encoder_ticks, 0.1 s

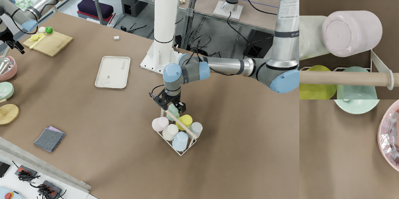R joints 87 -88 93 -95 132 5, 495 -807 213, -6 -5 -100, -6 -100 6, 88. L joints -41 -121 -106 -73 -118 -32, 447 247 157, -9 11 -99, -40 -91 -7, 88. Camera 977 342 1028, -50 -23 -83, -41 91 0
3040,1043,3105,965,3544,2106,88,1581,669,847,1214,702,1685,88

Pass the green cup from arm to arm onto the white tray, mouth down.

3040,1043,3105,965,3544,2106,88,1582,673,852,1205,702,1683,88
